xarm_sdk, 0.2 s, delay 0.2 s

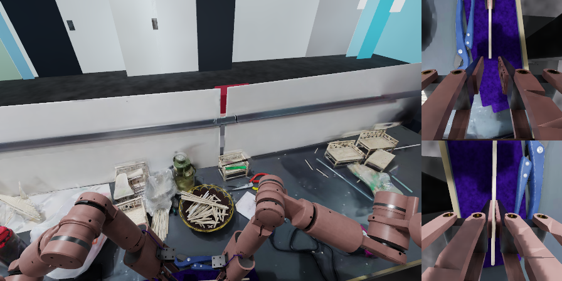R 287 -21 49, -1 27 -96, 100 6 1, 3. L 278 106 107, 2 -32 -95, -100 -6 0, 21. Base. Camera 55 2 716, 81 1 -59, 1 -100 0
right.set_servo_cartesian([287.4, -21.1, 49.4, 179.6, -15.8, 93.4])
right.set_gripper_position(35)
left.set_servo_cartesian([277.6, 106.3, 106.6, -180.0, -18.6, -86.3])
left.set_gripper_position(220)
base.move(0.0, 0.0, 0.0)

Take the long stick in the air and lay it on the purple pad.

right.set_servo_cartesian([287.1, -21.8, 28.4, 179.5, -15.8, 93.4])
right.set_gripper_position(4)
left.set_servo_cartesian([278.1, 114.7, 113.0, -179.9, -18.5, -86.4])
left.set_gripper_position(224)
base.move(0.0, -0.1, 0.0)
